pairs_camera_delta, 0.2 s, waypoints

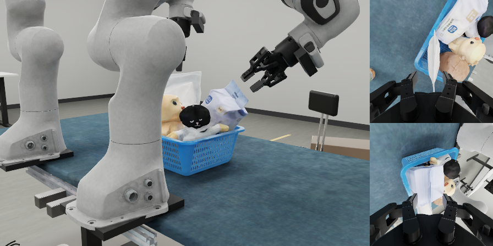R 190 -118 995, -76 60 25, -57 -43 -70, 51. L -28 -204 1219, -8 99 -10, -24 -11 -96, 51. Camera 342, 0 -98 -21

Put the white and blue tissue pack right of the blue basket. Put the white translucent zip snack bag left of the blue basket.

R: position x=+1 y=+0 z=+0 rotation rx=+0.5 ry=-0.7 rz=+1.4 grip=+1 | L: position x=+2 y=+3 z=-3 rotation rx=-1.2 ry=-0.5 rz=+0.7 grip=+1
